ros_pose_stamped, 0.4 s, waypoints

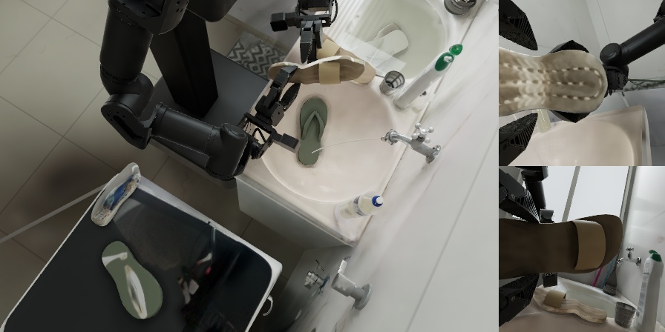R 241 -22 164, 8 99 15, 22 13 -97, 80. L 270 -36 170, 38 -93 -2, 26 13 -96, 95. Camera 377 -528 996, -13 23 -96, 85 52 1
right_pose: {position: {x: 0.2412, y: -0.0225, z: 0.1635}, orientation: {x: -0.652, y: -0.043, z: -0.109, w: 0.749}}
right_gripper: {position: 0.0803}
left_pose: {position: {x: 0.2700, y: -0.0361, z: 0.1696}, orientation: {x: -0.032, y: 0.714, z: -0.659, w: 0.234}}
left_gripper: {position: 0.0946}

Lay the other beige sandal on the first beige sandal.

right_pose: {position: {x: 0.2432, y: -0.0245, z: 0.1634}, orientation: {x: -0.653, y: -0.042, z: -0.111, w: 0.748}}
right_gripper: {position: 0.0640}
left_pose: {position: {x: 0.2711, y: -0.0362, z: 0.1686}, orientation: {x: -0.032, y: 0.714, z: -0.660, w: 0.233}}
left_gripper: {position: 0.0627}
